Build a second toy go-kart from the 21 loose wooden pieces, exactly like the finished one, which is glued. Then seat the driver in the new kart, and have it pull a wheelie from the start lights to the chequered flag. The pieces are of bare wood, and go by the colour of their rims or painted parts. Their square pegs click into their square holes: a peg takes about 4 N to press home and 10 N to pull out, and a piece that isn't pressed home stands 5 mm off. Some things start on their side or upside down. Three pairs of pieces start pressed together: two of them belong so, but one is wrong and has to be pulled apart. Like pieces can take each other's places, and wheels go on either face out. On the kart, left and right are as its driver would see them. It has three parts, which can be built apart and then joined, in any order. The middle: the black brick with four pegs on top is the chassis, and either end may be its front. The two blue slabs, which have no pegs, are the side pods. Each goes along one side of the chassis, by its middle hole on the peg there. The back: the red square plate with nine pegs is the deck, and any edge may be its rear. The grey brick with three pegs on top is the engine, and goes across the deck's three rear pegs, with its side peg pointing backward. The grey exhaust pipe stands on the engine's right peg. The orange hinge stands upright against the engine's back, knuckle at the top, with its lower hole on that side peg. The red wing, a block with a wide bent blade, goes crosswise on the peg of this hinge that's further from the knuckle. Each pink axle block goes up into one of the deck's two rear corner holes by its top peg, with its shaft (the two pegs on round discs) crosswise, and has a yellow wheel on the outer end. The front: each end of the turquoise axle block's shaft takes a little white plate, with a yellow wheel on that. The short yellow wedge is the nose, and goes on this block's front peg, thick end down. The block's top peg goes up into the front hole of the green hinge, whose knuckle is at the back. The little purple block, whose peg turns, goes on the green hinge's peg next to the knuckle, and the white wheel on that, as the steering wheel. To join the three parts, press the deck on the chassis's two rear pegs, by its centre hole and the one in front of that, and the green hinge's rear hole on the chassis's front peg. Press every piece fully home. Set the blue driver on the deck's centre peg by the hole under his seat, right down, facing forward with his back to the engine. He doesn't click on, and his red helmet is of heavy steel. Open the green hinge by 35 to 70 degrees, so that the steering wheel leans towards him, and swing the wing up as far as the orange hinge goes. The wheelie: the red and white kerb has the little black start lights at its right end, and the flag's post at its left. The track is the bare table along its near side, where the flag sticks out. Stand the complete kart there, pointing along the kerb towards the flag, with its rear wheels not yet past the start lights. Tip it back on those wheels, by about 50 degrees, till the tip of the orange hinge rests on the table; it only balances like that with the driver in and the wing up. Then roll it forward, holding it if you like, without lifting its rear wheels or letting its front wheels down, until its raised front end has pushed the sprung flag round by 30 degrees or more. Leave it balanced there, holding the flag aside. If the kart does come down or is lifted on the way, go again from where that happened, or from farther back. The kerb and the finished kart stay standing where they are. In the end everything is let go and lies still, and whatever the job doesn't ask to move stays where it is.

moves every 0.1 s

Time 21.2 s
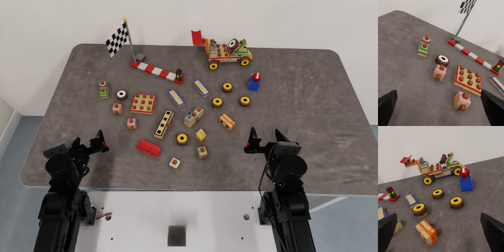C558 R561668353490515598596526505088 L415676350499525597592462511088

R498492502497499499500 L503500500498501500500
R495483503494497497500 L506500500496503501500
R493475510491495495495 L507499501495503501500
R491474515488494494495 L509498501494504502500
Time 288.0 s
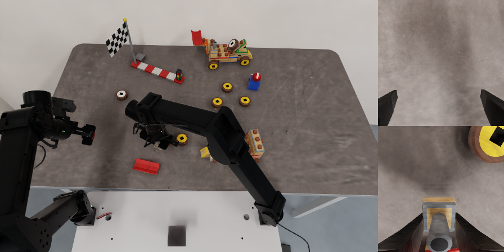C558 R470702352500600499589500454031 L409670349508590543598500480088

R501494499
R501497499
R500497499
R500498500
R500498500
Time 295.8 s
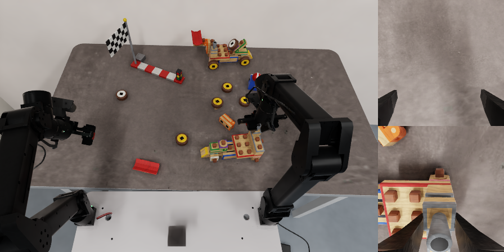C558 R562689360500600498599500513031 L409670349508590543598500480088

R500506497499500500490
R501508496
R501509495
R500508495
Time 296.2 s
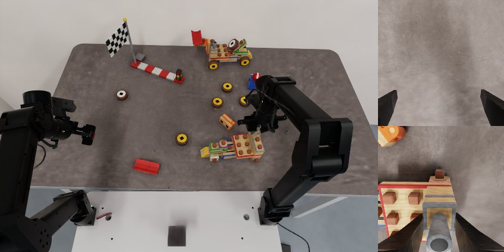C558 R562690360500600498599500513031 L409670349508590543598500480088

R500506496
R500502498499500500490
R500499501500500500490
hold
hold
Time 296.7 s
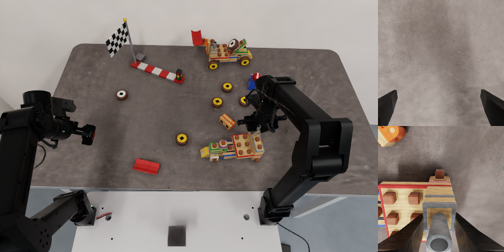C558 R562690360500600498599500513031 L409670349508590543598500480088

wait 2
R500496500 L499500504500503502500
R500492500 L499499507500506505500
R500487502 L497498513500511508500
R499484503 L495498516500514510500
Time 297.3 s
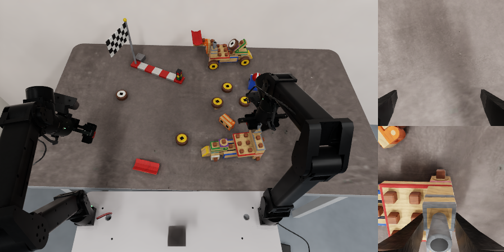C558 R562688361501600498599499513031 L409670352507591541596506471088

R495485508502498500490 L495499519500517512491
R491487511502496500490 L496499520500518513491
R487488516503495499490 L496499522500518513489
R486488519503494499490 L496500522499518513493
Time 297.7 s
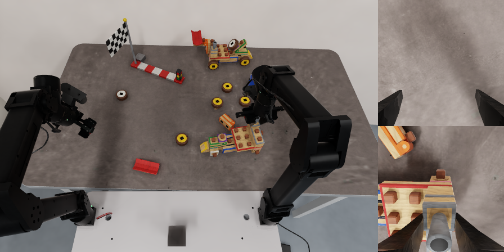C558 R560683366503600501598497518031 L408670360503592539585518450075

R485488520504494499490 L497501522499518513500
R484488521504495499490 L498502521499519513500
R483488520504494499490 L499502522499519513500
R482489520504494499490 L499503522499519513500
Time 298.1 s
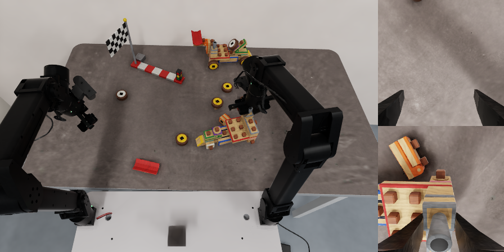C558 R554680374505600506597494525031 L408670369498593537567529431073

R482490519505494499490 L500504522498518512500
R481490519505495499490 L501504522498518512500
R480490519505495499490 L501505523498518512500
R479490520505495499490 L502506523498519513500
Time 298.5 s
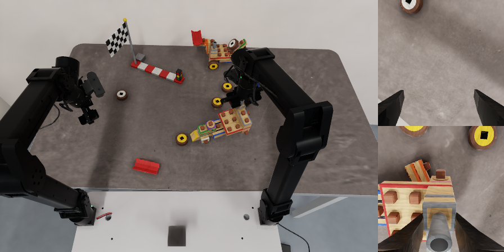C558 R547677381506599511594490532031 L410672378493593536544535418073

R479490518505495499490 L503507522498519513500
R478490517505495499490 L503508522497518512500
R478490517505495499490 L504508522497518512500
R477491517505495500490 L504509522497518512500
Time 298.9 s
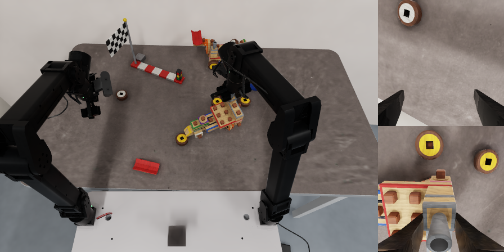C558 R538674388507598517591487538031 L412674387487593535518537409073

R476491515506495500490 L506510521497519512500
R476491515506494500490 L506511521497519512500
R475491515506494500490 L506512521496518513500
R474491515506495500490 L507513521496518513500
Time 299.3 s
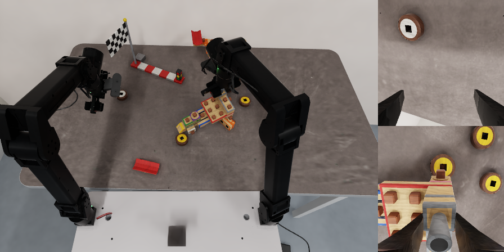C558 R529672393506597523588484545031 L415678395482592536491534407073

R474491514506495499490 L508514520496518513500
R474492513506495500490 L508514519495518512500
R474492511506495500490 L509515519495518512500
R473491511506495500490 L509517519495518513500
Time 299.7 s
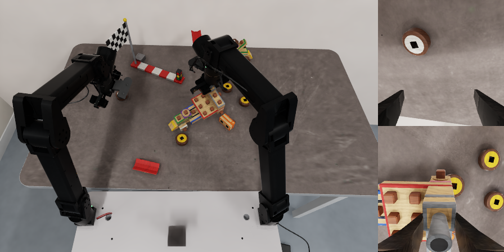C558 R520671396505596528584481550031 L419683403478591536465527410073

R473491511506495500490 L509518518495518513500
R473492510506495501490 L510518518495518513500
R475492508506496501490 L511519517495518513500
R478492507506497500490 L510520516494518513500
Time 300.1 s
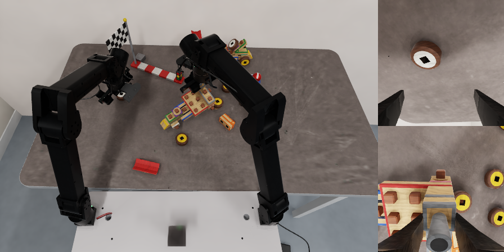C558 R510669399503594533581478555031 L424689410473589537442516420073

R486493506505498500490 L506514509496512509500
R490494505504499501490 L504512507496509508500
R490494506504499501490 L504513508496509508500
R489494506505499501490 L504516507496509508500
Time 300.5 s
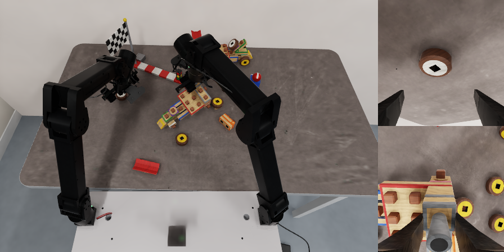C558 R506669399503594535579476556031 L427693414470587538431507428073

R491494504504499501490 L503513504496507506500
R492494505504499501490 L500510503497504504500
R494494505504500501490 L497511502498503503500
R495495505503500501490 L496512502498502503500
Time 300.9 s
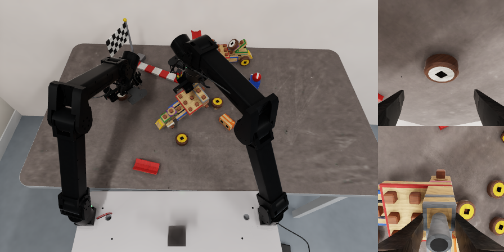C558 R505669399503593536579476557031 L429696416469587539426504432073

R494494505503500501490 L496512502498501503500
R493495504503500502490 L496512502498501503500
R494495503504500502490 L496512502498502503500
R495494504504500502490 L496510501498501503500
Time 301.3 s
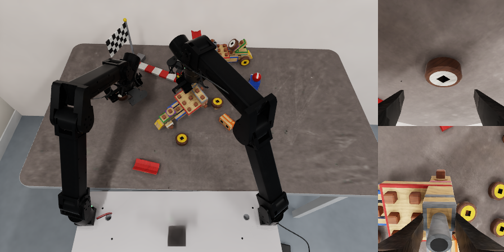C558 R504669399503593536578476557031 L428698417469587539425503434073

R496493505504500502490 L496507499498500502500
R496492505504500502490 L497505498
R496492505504500502490 L497505498
R497492505504501502490 L497505497
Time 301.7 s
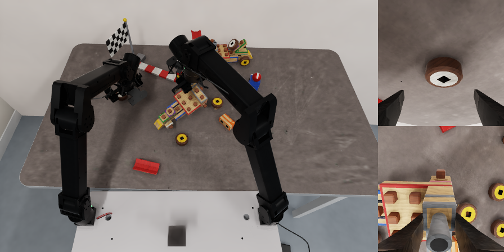C558 R503669400502593537578475557031 L428699418468586539425503434073

R497493504503501501490 L497506497
R498495502 L497505497
L498503498
L499502499
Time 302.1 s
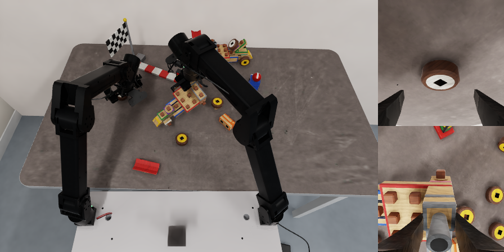C558 R502667401501592539579475556031 L428700417467587538425501434073

hold
hold
hold
hold
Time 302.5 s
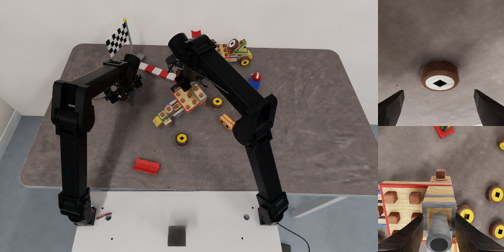C558 R502667400502592539579475556031 L427700417467587537425501434073

hold
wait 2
L498505503
L496510505
L493515508
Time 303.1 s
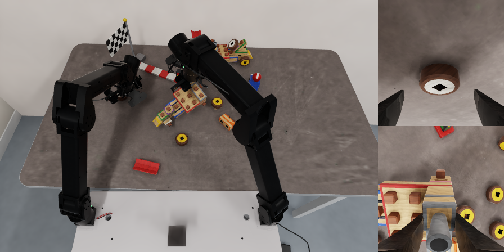C558 R502667400502592539579475556031 L426703418467587537425500434073

L492518509
L494516508
L497512506
L500507504
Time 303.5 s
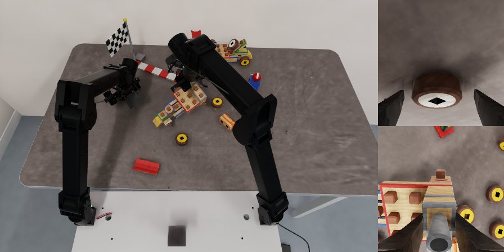C558 R502667400502592539579475556031 L423708420466586537426500433073

L501504503
L501502502500501499460
L501501501500500499460
L501500501500500499460
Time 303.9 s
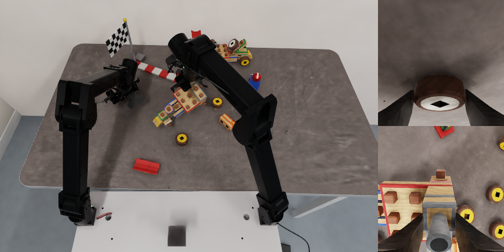C558 R502667400502592539579475556031 L423709421466586537425500434051

L501500501500500499460
L501501500500500499460
L501501500500500500460
L501496500
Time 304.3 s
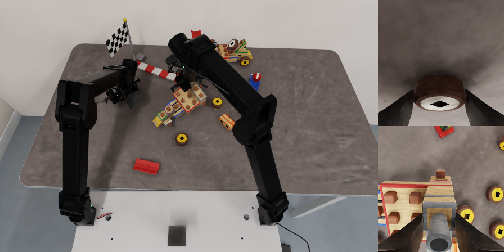C558 R502667400502592539579475556031 L424709421467587537425500434051

L501490500
L501483499
L500477499
L501476500
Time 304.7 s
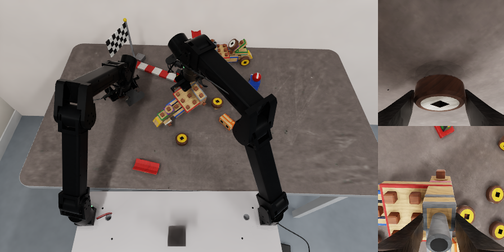C558 R502667400502592539579475556031 L423703421467587537425500434051

L501479500
L501488499
L501494499
L501497499
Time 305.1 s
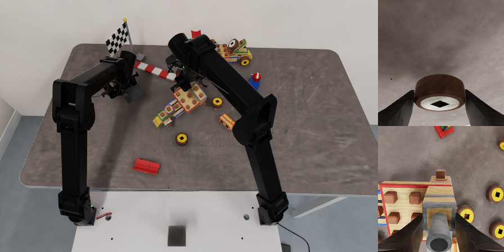C558 R502667400502592539579475556031 L423700421466587537425499434051

L501497500
L500497500
hold
hold
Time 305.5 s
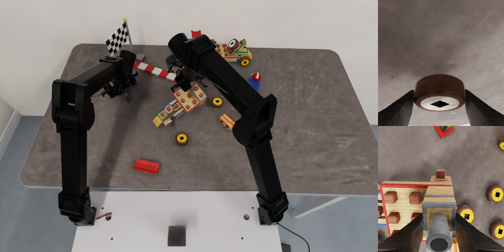C558 R502667400502592539579475556031 L423699421467587537425500434051

hold
hold
L501493493501503500490
L501486486502506501490
L504476478504510502490
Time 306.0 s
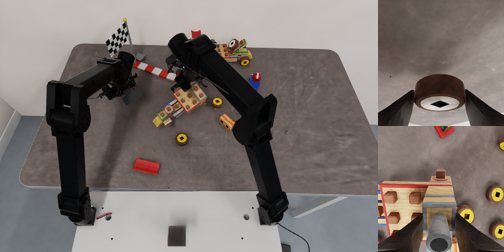C558 R502667400502592539579475556031 L424696416468586539422500437051

L507471472505513503490
L518470470506516504490
L527470472508518504490
L530475477508517505490
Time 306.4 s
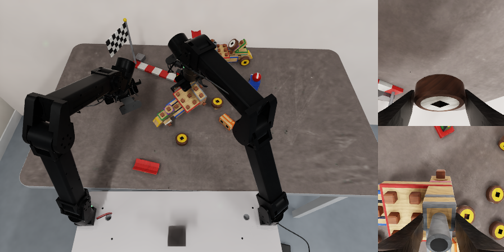C558 R502667400502592539579475556031 L432685403474581552411501455051

L527478483507515505490
L523482486506512504490
L523483485506512504490
L525482485507512504490
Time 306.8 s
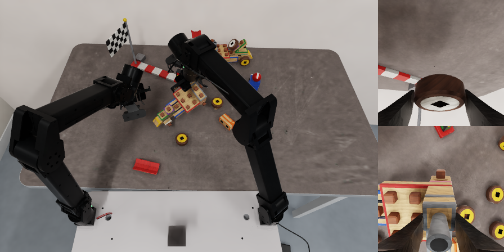C558 R502667400502592539579475556031 L442678396481577562404499471051

L525482485507512504490
L525482484507511503490
L525482483507511503490
L524483484507511503490
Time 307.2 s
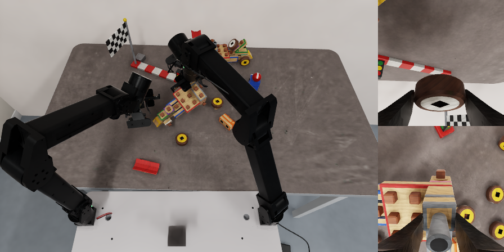C558 R502667400502592539579475556031 L453672388490571569401498488051

L525483483507511503490
L525483482507512503490
L524484482507511503490
L525486482508511502490
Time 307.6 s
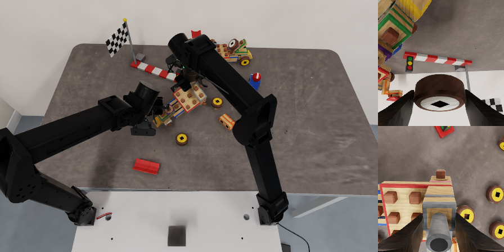C558 R502667400502592539579475556031 L464667380500566575400495504051

L527487481508511502490
L527487482508511501490
L525495492506507501490
L521502502504503501490
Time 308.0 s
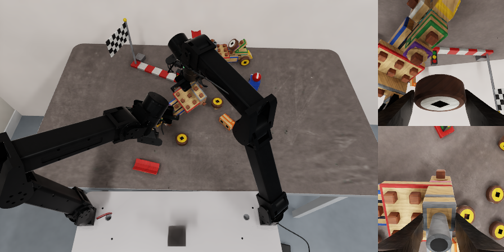C558 R502667400502592539579475556031 L474666374509561578402493517051

L518504505503501500490
L515501505504500499490
L512499505504500499490
L507501506
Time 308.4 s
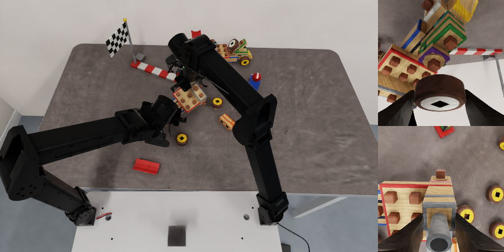C558 R502667400502592539579475556031 L480668374511560579402493519051

L504502506
L502502506
L501503506
L501504506
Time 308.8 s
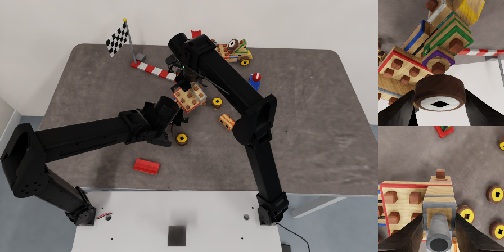C558 R502667400502592539579475556031 L481670375511560580402493519051

L502504506
L501502505
L500499504
L499497503
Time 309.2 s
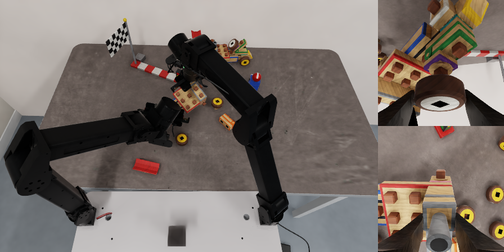C558 R502667400502592539579475556031 L482672376511559580402493519051

L499498503
L499498503
L499498503
L499499502
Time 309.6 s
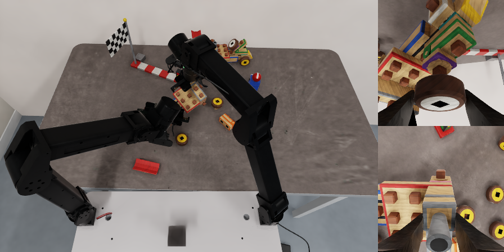C558 R502667400502592539579475556031 L482671377511559580402493518051

hold
hold
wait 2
L500501500500500499490
L501503500501499498490
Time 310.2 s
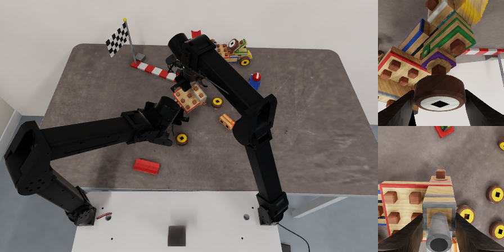C558 R502667400502592539579475556031 L482671377511558581402493518051

L501505501
L501506502
L501504501
hold
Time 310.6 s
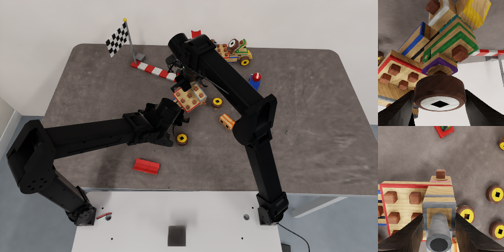C558 R502667400502592539579475556031 L482673378511557581402493518051

hold
hold
L500502500
L500503500
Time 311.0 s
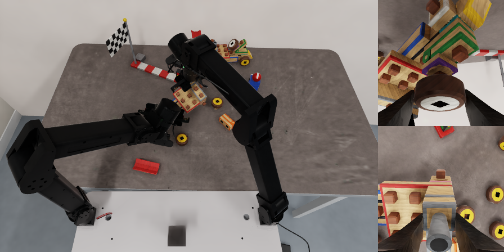C558 R502667400502592539579475556031 L482673378511557581402494517051

L500503501
L500502501
L500502501499500501490
L501503501
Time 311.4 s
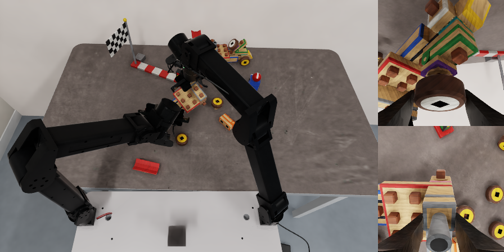C558 R503667401502592539579474556031 L482674378510558581402493517051

L500504501
L500504501
L500504501
L499503500
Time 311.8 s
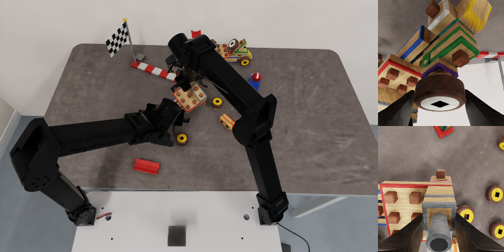C558 R502668401502592539579475556031 L482675379510558581402493517051

hold
hold
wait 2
R500499499500499501490 L500502499
R499499498 L499504499499502500490
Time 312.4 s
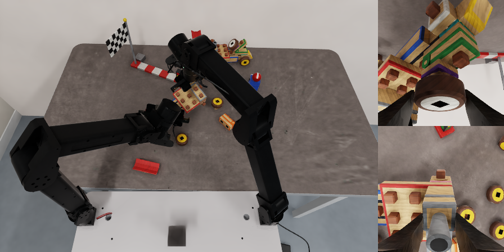C558 R502668400502592539579475556031 L482676379510558581402494517051

R494497495498498503490 L497510498498502502490
R491494493497497505490 L495515497496501504490
R489494491497496506490 L494518496495501505490
R487495489496496507490 L493521495494501506490
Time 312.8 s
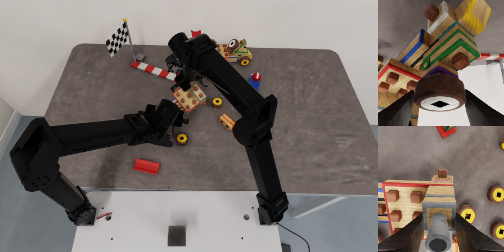C558 R502667400500592538579476557031 L481677379511558580402494518051

R487496490497496507490 L493520495494501505490
R489496491497497506490 L493518496495501505490
R493497496499498504490 L496510497497501503490
R497497499500499502490 L498504499499500502490
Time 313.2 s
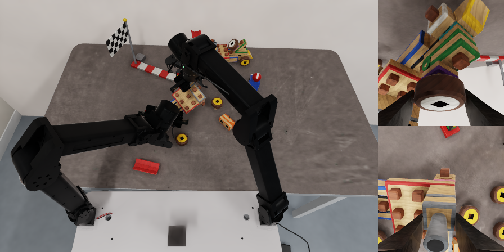C558 R501667399499593537578477558031 L481678379511559580402493518051

R499498500500500501490 L499501499499500501490
R501499502501500500490 L500500499500500500490
R501499502 L500501499
R502500503501501499490 L501498500
R502501503 L501495500501500500490
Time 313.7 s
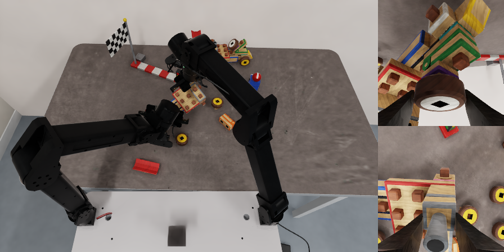C558 R502667400500593538578477557031 L481677379511559580402493518051

R504501504502501498490 L501494500501500499490
R504502504502501498490 L501493501502500499490
R504502504 L501495500
R503500503 L501496500
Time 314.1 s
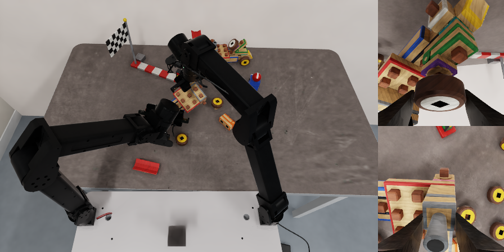C558 R502668400501592539578475557031 L482676379512558581402494518051

R503500502 L500497501
R502500502 L500498501
R502500502 L501498500
R502499502
